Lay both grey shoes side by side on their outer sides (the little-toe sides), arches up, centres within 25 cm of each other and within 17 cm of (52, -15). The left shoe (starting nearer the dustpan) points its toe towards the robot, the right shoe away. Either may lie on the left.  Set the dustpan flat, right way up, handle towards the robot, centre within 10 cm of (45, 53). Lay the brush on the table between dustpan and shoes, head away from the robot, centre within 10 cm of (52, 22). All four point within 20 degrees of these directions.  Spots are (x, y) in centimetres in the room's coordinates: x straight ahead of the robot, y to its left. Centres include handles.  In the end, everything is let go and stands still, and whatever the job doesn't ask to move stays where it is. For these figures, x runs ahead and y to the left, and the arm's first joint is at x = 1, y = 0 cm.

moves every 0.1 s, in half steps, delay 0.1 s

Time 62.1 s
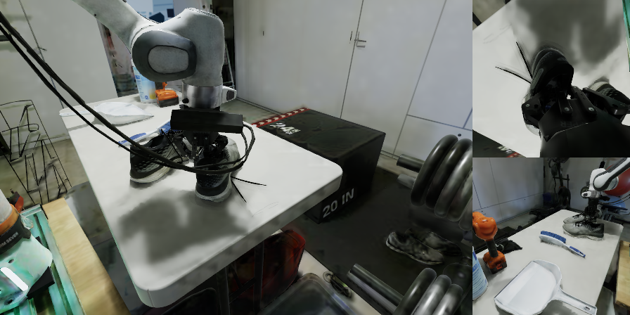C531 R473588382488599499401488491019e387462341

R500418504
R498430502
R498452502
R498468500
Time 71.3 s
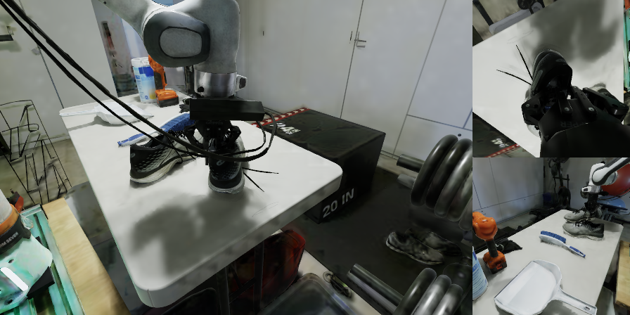C531 R481582380488599500403489480020e389462342

R500464492494502502490
R502468492494502502490
R502468492494504500490
R504468492494504500490
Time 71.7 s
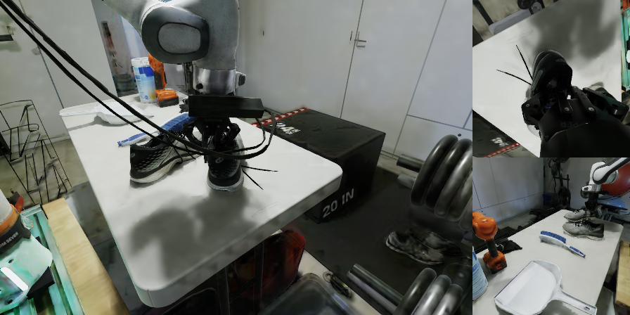C531 R481581379488599499403488480020e388462341

R504470494
R502478496
R500488498
hold
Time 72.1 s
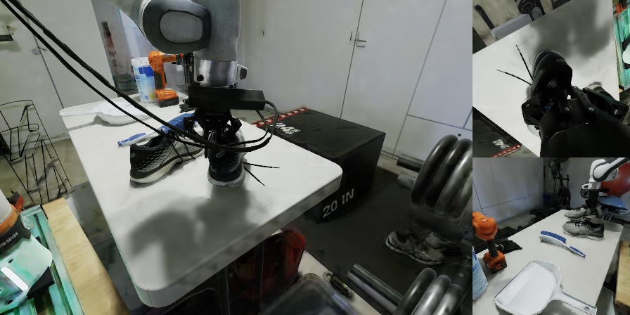C531 R481577378488599498402488482020e388462340

R498504500
R498506500
R498506500
R498504500
R498504500
R498504500
R500504500
R500504500
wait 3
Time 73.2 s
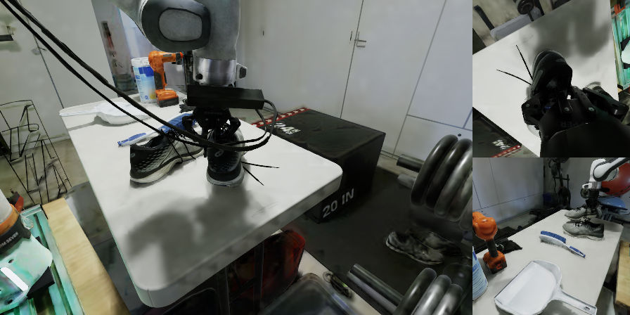C531 R481578378488599497403487482020e388462340

hold
R500500500502502506490
R496498498502506510490
R490494494506518526490
R486488494510528540490
R484480492516538556490
R488476490521544564490
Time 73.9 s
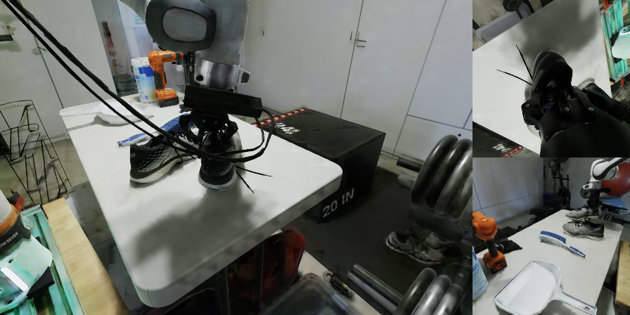C531 R476577376472596502404472493020e391463342

R490476490527546570490
R492476490533548574490
R492478490541548572490
R494478492547548570490
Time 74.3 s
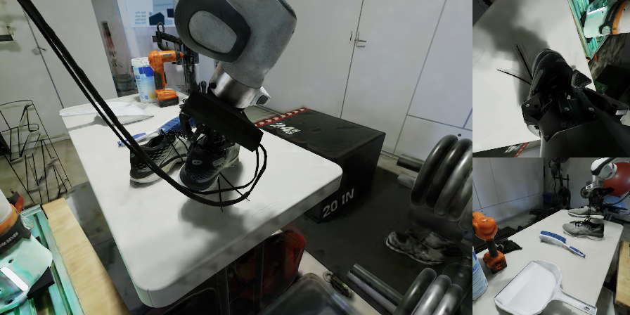C531 R470573373443578526422439511020e402467346

R496482492548546562490
R496482494548542556490
R500496496544534542490
R502506500538528532490
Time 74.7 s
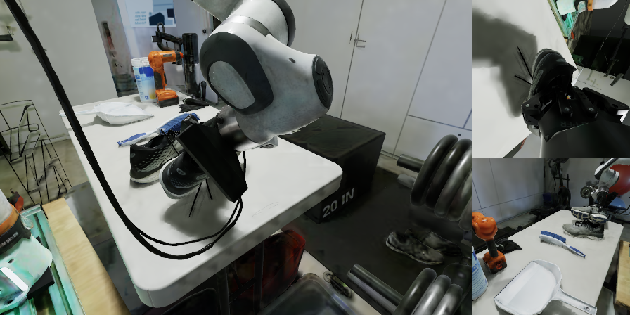C531 R467572371433550555447416512020e414474347

R506520506528518518490
R508528510520510510490
R508526512514504504490
R508520514512500500490
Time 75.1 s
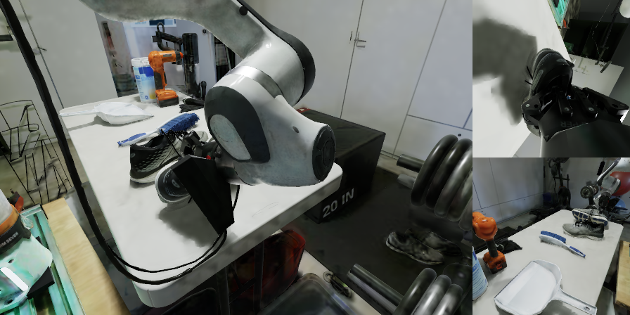C531 R466577369433539563456411509020e421478346

R512514516510502498490
R514514516508502498490
R514514518508502498490
R514514518508502498490
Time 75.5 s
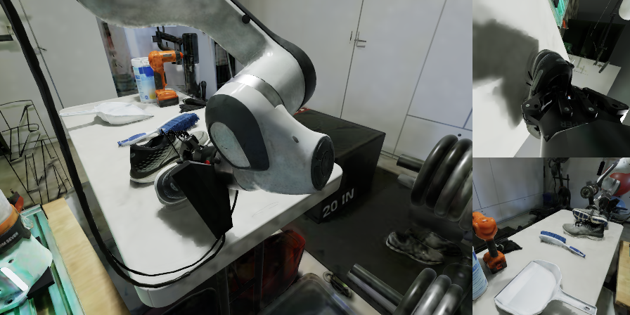C531 R466577369433539564456411508020e422479347

R518516514508502498514
R522516510506502496500
R534522500502502492514
R542526490500502490508
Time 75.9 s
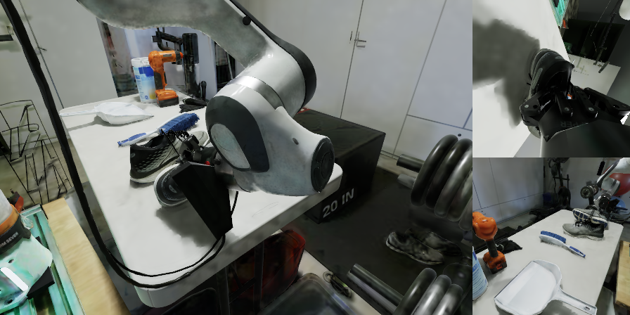C531 R466577369433539564456411508033e422479347

R552532478496500484511
R558536468492500482511
R564532457486500476516
R566528447482498474507
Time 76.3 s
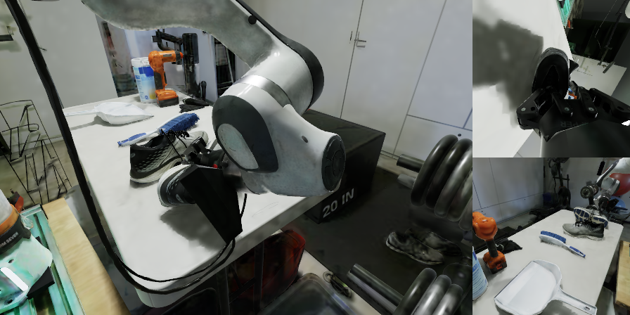C531 R472580366437545563451414512045e424480346

R564510445480498472507
R560496446480496472500
R556472450478498468500
R550452456476498466500
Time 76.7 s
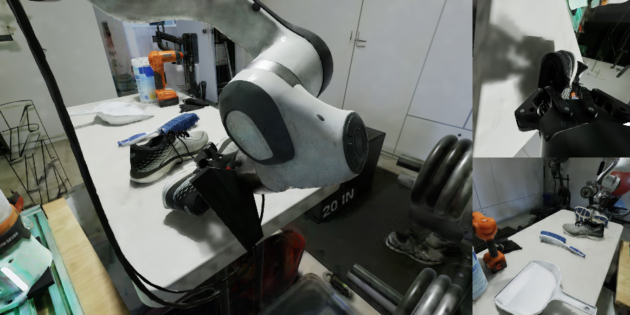C531 R481582358442558557441422520051e422479345

R538448468478498470500
R526450482482500476500
R514468492488500484500
R506488498492502492500
